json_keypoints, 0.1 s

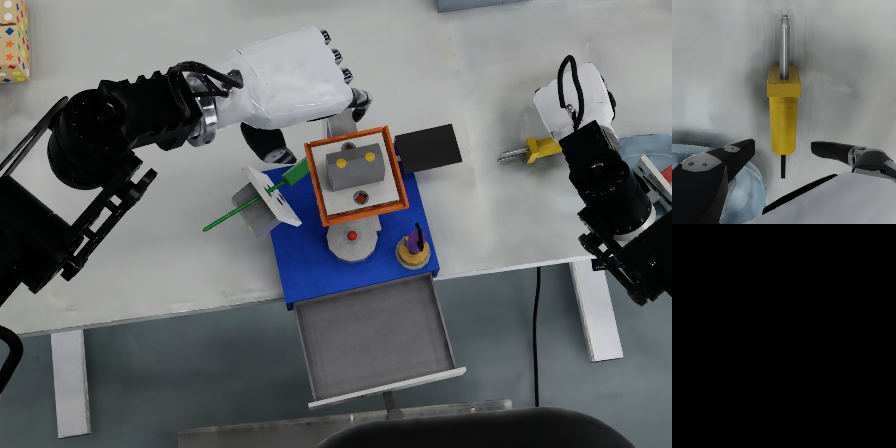R 537 -272 48, 3 -12 -99, 98 22 0, 40, tips -15 115 193, -15 180 201, -26 128 150, -48 134 144, -69 139 137. L 442 29 318, -26 -33 -91, 46 -87 18, 66, tips 57 113 194, 59 198 201, 60 136 146, 80 139 136, 101 145 128. Camera 95 35 1181, 29 -1 -96, -5 -100 0
{"right": {"points": [534.1, -256.9, 166.6, 508.3, -278.2, 47.6, 566.4, -265.0, 47.6], "thumb": [-15.0, 114.6, 192.7], "index": [-15.4, 179.9, 200.9], "middle": [-26.3, 127.7, 149.8], "ring": [-47.8, 134.2, 143.6], "little": [-68.8, 139.5, 137.5]}, "left": {"points": [473.3, 68.6, 426.4, 461.1, -8.0, 325.2, 422.0, 66.7, 309.8], "thumb": [57.1, 112.7, 193.8], "index": [58.6, 198.4, 201.2], "middle": [59.8, 135.5, 146.3], "ring": [79.8, 139.4, 136.4], "little": [100.7, 144.7, 128.5]}}

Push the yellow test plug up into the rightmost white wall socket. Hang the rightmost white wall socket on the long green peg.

{"right": {"points": [534.4, -256.9, 166.8, 506.0, -278.8, 47.8, 569.0, -264.5, 47.7], "thumb": [-15.0, 115.2, 192.6], "index": [-15.5, 179.3, 200.9]}, "left": {"points": [471.0, 48.5, 435.8, 457.6, -21.9, 329.7, 423.4, 59.7, 317.4], "thumb": [57.1, 112.8, 193.8], "index": [58.7, 197.8, 201.3]}}
